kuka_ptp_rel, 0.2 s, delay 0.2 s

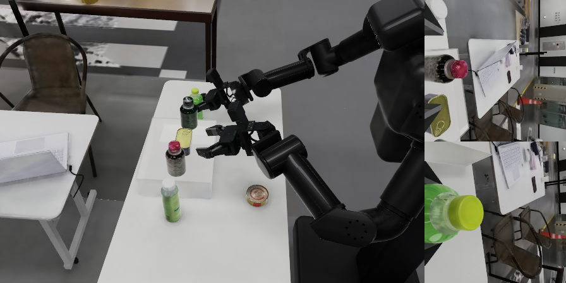R joints -32 -31 42 -67 -57 11 -29, 656 -316 92, 87 -17 -47, -20 -98 0, 59. L joints -32 33 -46 -112 61 29 48, 572 72 260, 92 -18 -34, -20 -98 0, 84. Camera 461 865 1050, 7 -71 -70, -99 -10 0

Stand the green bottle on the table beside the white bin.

R: PTP_REL {A1 -0.17, A2 0.23, A3 0.06, A4 0.55, A5 0.00, A6 0.06, A7 0.15}
R: GRIP(56.2)
L: GRIP(83.8)
